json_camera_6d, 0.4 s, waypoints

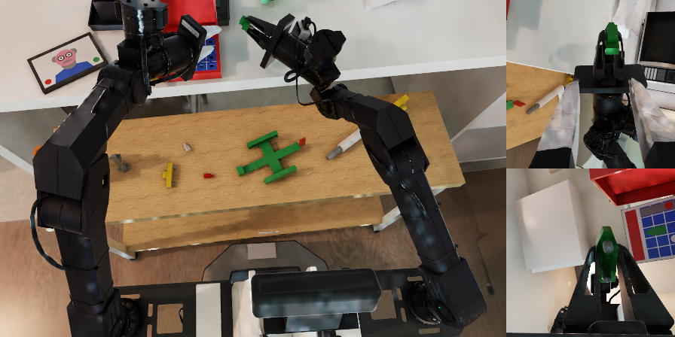R -7 -308 749, -80 -59 7, -34 55 77, 16. L -80 -254 697, 58 -47 66, 39 -56 -74, 39. Camera 705, 0 -38 -93
{"right": {"position": [-0.007, -0.308, 0.749], "rotation": [0.490, -0.593, 0.639, -0.338, 0.547, 0.766], "gripper": 0.016}, "left": {"position": [-0.080, -0.254, 0.697], "rotation": [-0.715, -0.685, 0.142, 0.386, -0.555, -0.737], "gripper": 0.039}}

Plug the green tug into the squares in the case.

{"right": {"position": [-0.022, -0.296, 0.753], "rotation": [0.413, -0.625, 0.662, -0.370, 0.549, 0.750], "gripper": 0.000}, "left": {"position": [-0.080, -0.253, 0.697], "rotation": [-0.715, -0.685, 0.141, 0.386, -0.555, -0.737], "gripper": 0.040}}
